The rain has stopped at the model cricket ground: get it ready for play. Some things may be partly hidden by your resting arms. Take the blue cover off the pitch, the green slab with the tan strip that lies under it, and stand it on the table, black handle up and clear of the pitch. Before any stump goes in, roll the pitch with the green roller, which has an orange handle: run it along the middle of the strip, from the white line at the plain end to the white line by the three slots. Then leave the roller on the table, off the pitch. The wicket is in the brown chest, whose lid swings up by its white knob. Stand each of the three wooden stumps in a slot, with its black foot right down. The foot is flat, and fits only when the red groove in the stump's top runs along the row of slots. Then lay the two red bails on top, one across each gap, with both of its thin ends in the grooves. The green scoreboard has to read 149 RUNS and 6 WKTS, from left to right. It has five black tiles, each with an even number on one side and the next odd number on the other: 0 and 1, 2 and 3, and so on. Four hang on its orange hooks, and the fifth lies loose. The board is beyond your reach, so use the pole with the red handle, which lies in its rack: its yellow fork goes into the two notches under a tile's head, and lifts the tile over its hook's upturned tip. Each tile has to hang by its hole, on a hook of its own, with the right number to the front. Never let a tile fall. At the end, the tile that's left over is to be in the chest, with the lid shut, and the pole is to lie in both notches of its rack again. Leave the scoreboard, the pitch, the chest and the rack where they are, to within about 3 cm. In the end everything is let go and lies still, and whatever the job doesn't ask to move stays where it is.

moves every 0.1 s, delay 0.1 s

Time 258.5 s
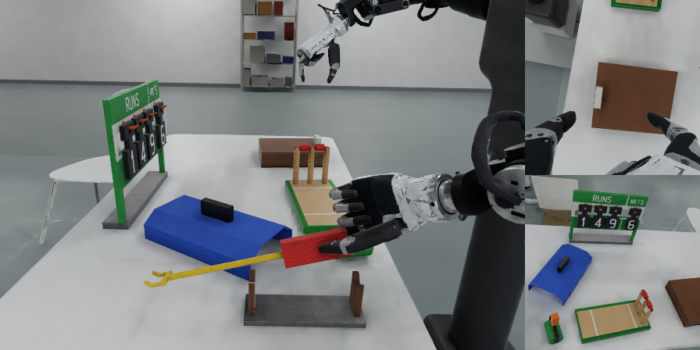C520 R539531527499597476402495482066e627468560 L520565363419558491509527596020e617508327

L498502497
L500504498
L500504500
L500503501e497495498
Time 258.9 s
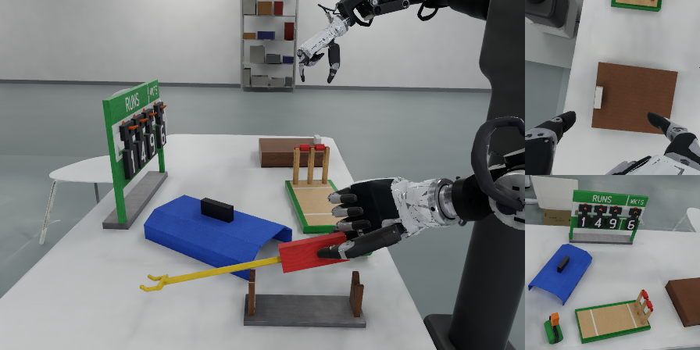C520 R539531527499597476402495482066e627468560 L520567362419558490508528596020e616507327

Le497494498
L496495498
L498497499
L498498499
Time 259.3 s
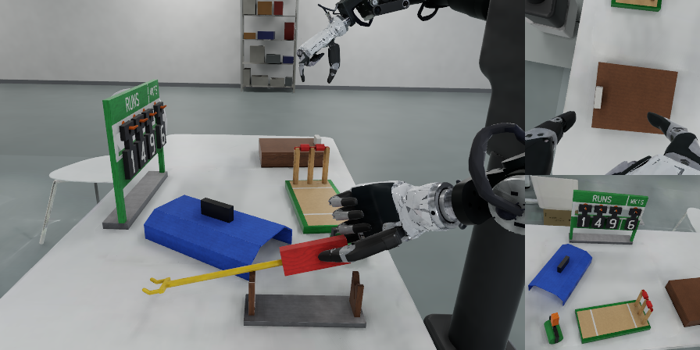C520 R539531527499597476402495482066e627468560 L520567362419558491509527596020e616506326

L498498499
L499498500
hold
hold
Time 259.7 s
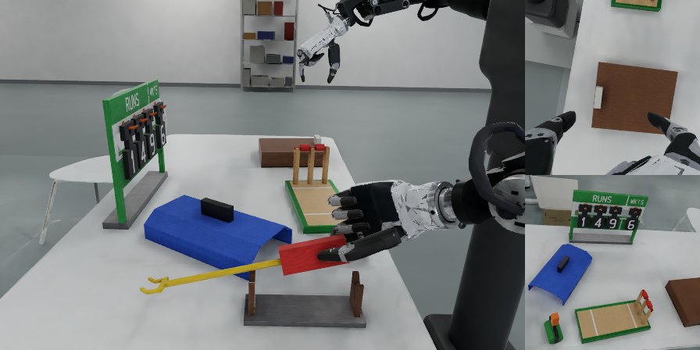C520 R539531527499597476402495482066e627468560 L519567362419558491508527596020e616507327

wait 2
L500504500
L500508500
L501511501501499500490
L500511501
L501511501e495500501
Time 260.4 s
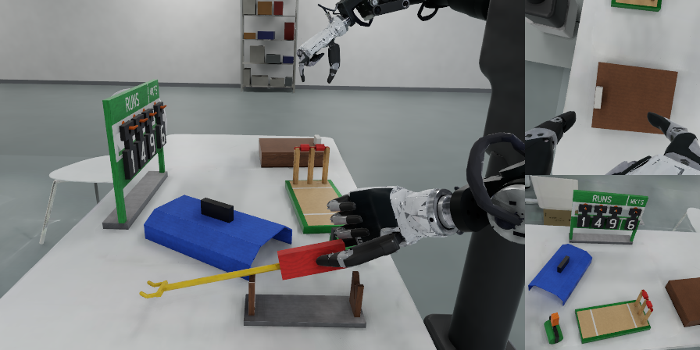C520 R539531527499597476402495482066e627468560 L519570361419557490507527596020e615508327

L501508501e494497500
L498503497
L500507497
L501509498
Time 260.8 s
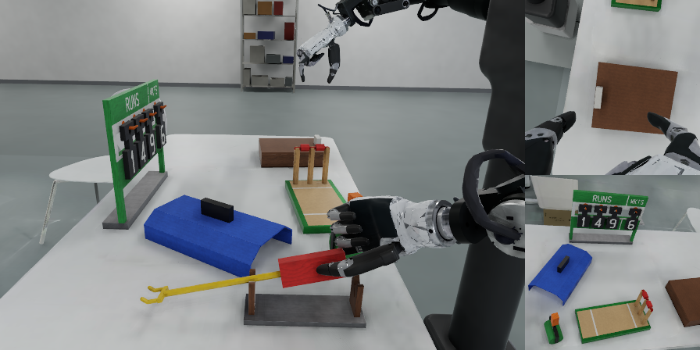C520 R539531527499597476402495482066e627468560 L519573361418557491507526596020e614508328

L501509498
L501508498
L502508498e494497499
L502508498e494496499
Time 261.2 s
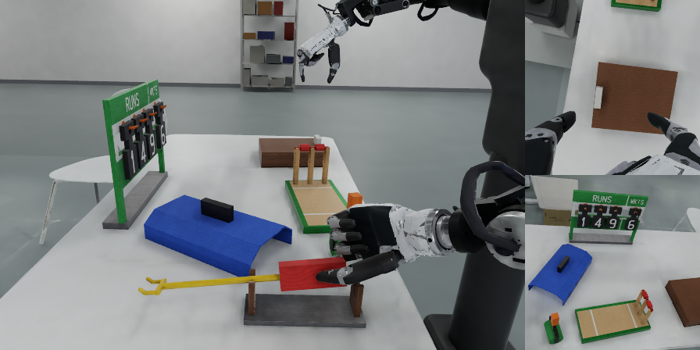C520 R539531527499597476402495482066e627468560 L520576361419558491507525596020e613509328

L499504496
L500503497
L501503499
L501502500
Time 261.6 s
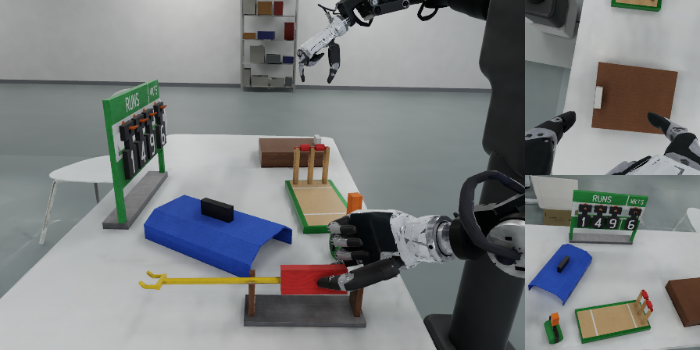C520 R539531527499597476402495482066e627468560 L520577361419557491507526596020e612509328

L501502500
L501502500
L501502500
L501502500
L501502500
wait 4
L501502500
L501502500500500499536
L501502500500500499536
L500500500501500500521
